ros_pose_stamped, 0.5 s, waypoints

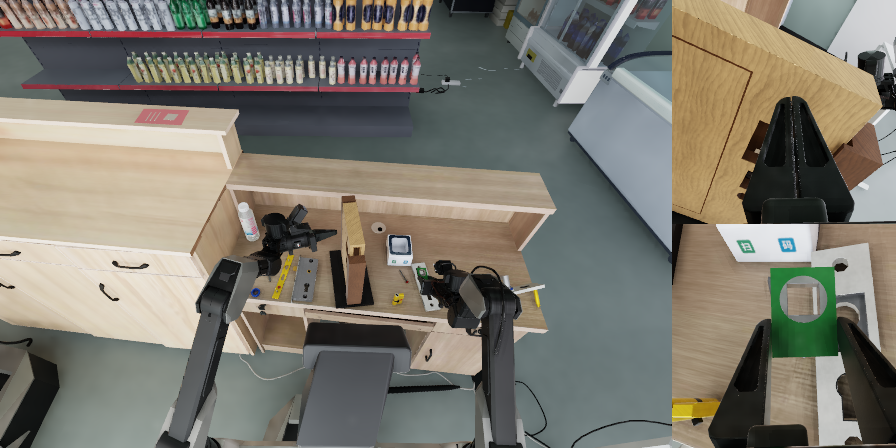R 492 -291 90, 81 26 -52, 16 -96 -24, 35. L 514 24 308, 31 -95 -2, -87 -29 40, 0. Camera -59 5 1013, 65 1 -76, 1 -100 0
right_pose: {position: {x: 0.4916, y: -0.2915, z: 0.0897}, orientation: {x: -0.871, y: -0.015, z: -0.469, w: 0.144}}
right_gripper: {position: 0.0354}
left_pose: {position: {x: 0.5142, y: 0.0244, z: 0.3083}, orientation: {x: 0.652, y: -0.294, z: 0.471, w: 0.517}}
left_gripper: {position: 0.0000}

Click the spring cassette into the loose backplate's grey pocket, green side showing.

right_pose: {position: {x: 0.5029, y: -0.3092, z: 0.0683}, orientation: {x: -0.862, y: -0.022, z: -0.495, w: 0.110}}
right_gripper: {position: 0.0000}
left_pose: {position: {x: 0.5142, y: 0.0247, z: 0.3084}, orientation: {x: 0.652, y: -0.294, z: 0.471, w: 0.517}}
